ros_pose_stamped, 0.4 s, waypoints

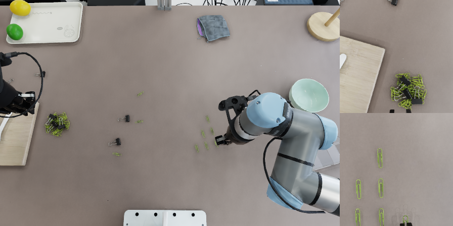R 345 -223 33, 0 0 -100, 25 -97 0, 7. L 422 427 143, 0 0 -100, 25 -97 0, 18. Camera 181 -11 785, 34 -1 -94, -1 -100 1
right_pose: {position: {x: 0.3455, y: -0.2234, z: 0.0330}, orientation: {x: -0.992, y: -0.125, z: -0.001, w: 0.001}}
right_gripper: {position: 0.0071}
left_pose: {position: {x: 0.4219, y: 0.4274, z: 0.1432}, orientation: {x: -0.992, y: -0.127, z: -0.002, w: 0.001}}
left_gripper: {position: 0.0181}

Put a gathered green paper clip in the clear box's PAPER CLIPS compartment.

right_pose: {position: {x: 0.3006, y: -0.3845, z: 0.1080}, orientation: {x: -0.992, y: -0.126, z: -0.002, w: 0.002}}
right_gripper: {position: 0.0066}
left_pose: {position: {x: 0.4220, y: 0.4272, z: 0.1432}, orientation: {x: -0.992, y: -0.128, z: -0.001, w: 0.001}}
left_gripper: {position: 0.0176}
